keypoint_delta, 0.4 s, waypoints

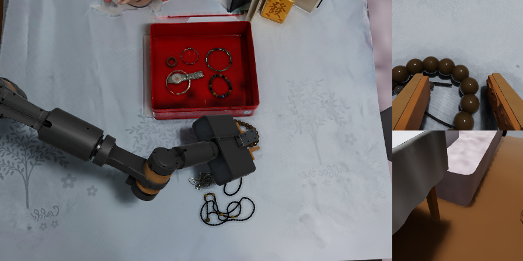R 14 667 -365, 83 38 40, 44 -2 -90, 72. L 156 746 179, 69 66 29, 38 0 -92, 32. Camera 762, 3 96 26, 100 -3 0

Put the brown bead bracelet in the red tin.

R500500500500500500500500500 L499501498493500518511500477
